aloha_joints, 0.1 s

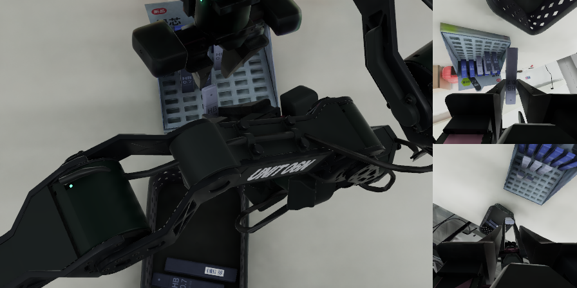R joints 32 139 118 -75 -11 5, 345 -22 224, -20 9 -97, 47 -87 -18, 32. L joints -65 159 120 -73 -55 78, 318 -25 166, 64 55 -53, -53 82 20, 17. Camera -13 -13 838, 40 -2 -92, -2 -100 1
[-1.132, 2.780, 2.090, -1.283, -0.954, 1.368, 0.22, 0.567, 2.430, 2.064, -1.307, -0.188, 0.094, 0.40]

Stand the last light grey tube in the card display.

[-1.132, 2.780, 2.091, -1.283, -0.955, 1.368, 0.00, 0.575, 2.437, 2.020, -1.255, -0.188, 0.094, 0.41]
